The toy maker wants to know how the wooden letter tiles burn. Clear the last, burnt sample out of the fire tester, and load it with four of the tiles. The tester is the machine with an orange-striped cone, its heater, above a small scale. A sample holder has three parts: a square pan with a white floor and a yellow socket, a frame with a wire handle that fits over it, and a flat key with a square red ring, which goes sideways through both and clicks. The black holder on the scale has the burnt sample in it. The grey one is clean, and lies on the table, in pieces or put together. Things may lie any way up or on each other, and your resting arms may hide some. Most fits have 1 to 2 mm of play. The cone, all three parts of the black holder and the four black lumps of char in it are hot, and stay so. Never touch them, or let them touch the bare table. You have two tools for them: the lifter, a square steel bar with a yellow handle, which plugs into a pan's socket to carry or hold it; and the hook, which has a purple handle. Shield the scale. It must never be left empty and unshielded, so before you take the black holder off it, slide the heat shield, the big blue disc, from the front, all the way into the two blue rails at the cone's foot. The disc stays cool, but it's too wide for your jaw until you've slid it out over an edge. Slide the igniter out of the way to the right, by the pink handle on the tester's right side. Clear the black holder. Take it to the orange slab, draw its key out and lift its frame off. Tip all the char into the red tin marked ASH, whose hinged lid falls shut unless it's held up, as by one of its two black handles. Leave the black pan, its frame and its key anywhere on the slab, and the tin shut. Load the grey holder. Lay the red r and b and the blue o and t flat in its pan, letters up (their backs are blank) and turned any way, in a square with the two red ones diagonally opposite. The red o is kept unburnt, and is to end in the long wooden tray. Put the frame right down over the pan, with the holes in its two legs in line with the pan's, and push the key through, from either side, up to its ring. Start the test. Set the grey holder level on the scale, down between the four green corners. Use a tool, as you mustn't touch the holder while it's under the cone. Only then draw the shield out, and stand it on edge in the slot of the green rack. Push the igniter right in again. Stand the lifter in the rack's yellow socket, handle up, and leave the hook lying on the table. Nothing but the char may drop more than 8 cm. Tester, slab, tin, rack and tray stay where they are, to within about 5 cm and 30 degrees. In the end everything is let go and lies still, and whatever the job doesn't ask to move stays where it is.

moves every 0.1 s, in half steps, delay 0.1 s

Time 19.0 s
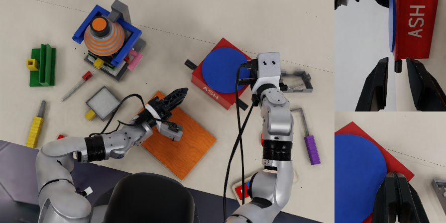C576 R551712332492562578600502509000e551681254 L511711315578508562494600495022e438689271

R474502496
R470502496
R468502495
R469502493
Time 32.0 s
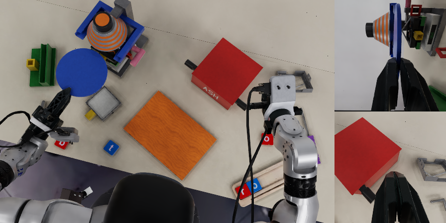C576 R554700314492562578600502508000e560678239 L441699313553500585499600501004e408662247

hold
L503498506
L505498512
L505500515
L504504514
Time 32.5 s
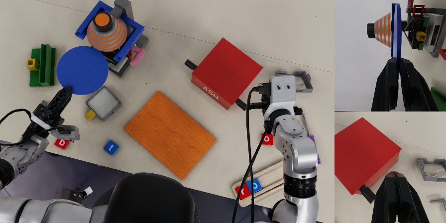C576 R554700314492562578600502508000e560678239 L442698314554499584500600502004e408663248

L505504515
L507502516
L509502517
L511504520
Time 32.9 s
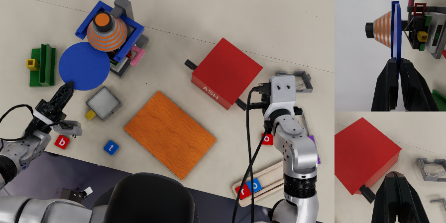C576 R554700314492562578600502508000e560678239 L443698317553499585500600502004e409665249

L513504521
L513504521
L515504523
L514502524
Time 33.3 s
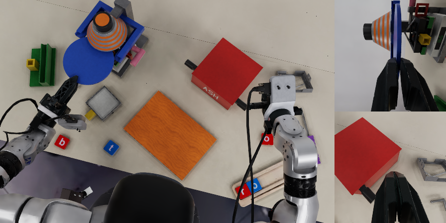C576 R554700314492562578600502508000e560678239 L445698321553499585501600501004e410667250

L515502525
L514504524
L515504525
L515504525
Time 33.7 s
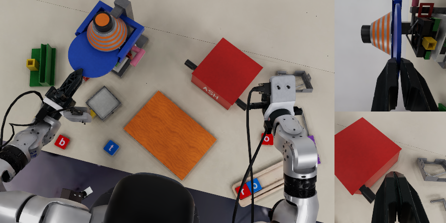C576 R554700314492562578600502508000e560678239 L448698325553498585501600502004e411670253

L516504524
L516504524
L516504524
L515504525
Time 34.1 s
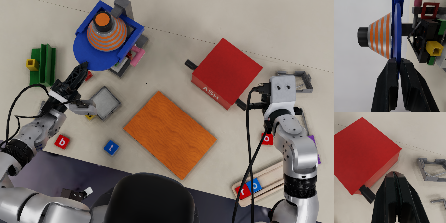C576 R554700314492562578600502508000e560678239 L451698330553498585501600502004e413673255

L515504523
L514506520
L513506517
L513504517
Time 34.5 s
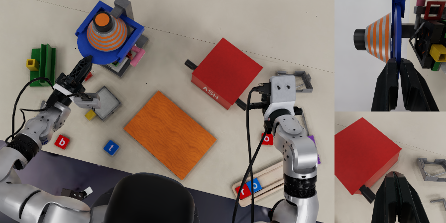C576 R554700314492562578600502508000e560678239 L453698334553498585501600502004e415675258

L510504511
L507504504
L504504500497502501514
L504504500497502501513
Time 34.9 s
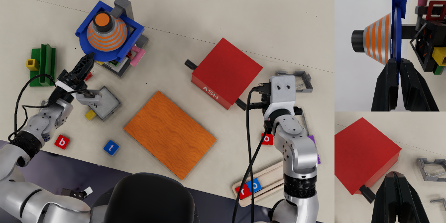C576 R554700314492562578600502508000e560678239 L454698335553498585501600502005e416676259

L504504500498502499510
L503498502
L503498502
L503496502
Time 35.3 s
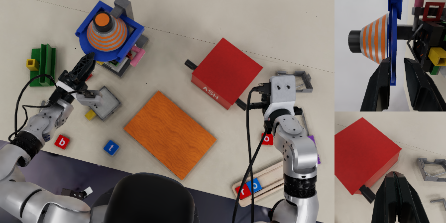C576 R554700314492562578600502508000e560678239 L454699335553499585501600500016e416676259

L495498492
L490498482
L487496479
L491494488
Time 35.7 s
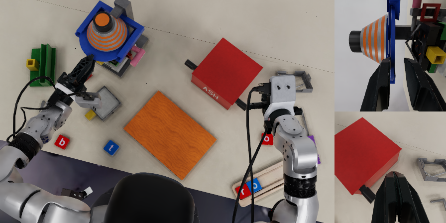C576 R554700314492562578600502508000e560678239 L454699333554500584500600500017e415675258

L492494490
L490496489
L489496487
L489496487
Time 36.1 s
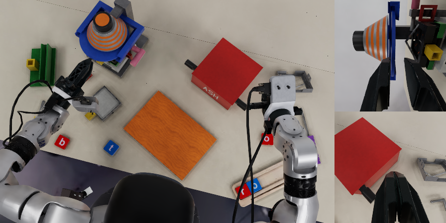C576 R554700314492562578600502508000e560678239 L452699331555500584499600501017e414674256

L489496487
L491496492
L494496499
L496496500
